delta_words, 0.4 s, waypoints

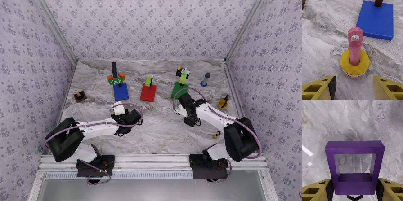R 242 908 405, 23 94 24, 49 -32 81, 46. L -193 883 432, -33 58 74, 91 0 41, 42. Camera 957, -1 86 50, 100 1 0

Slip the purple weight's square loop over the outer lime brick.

R left 12 up 27 away 23 tipaway 24 cw 10 tipleft 4 close 12 L right 0 tipaway 0 close 1
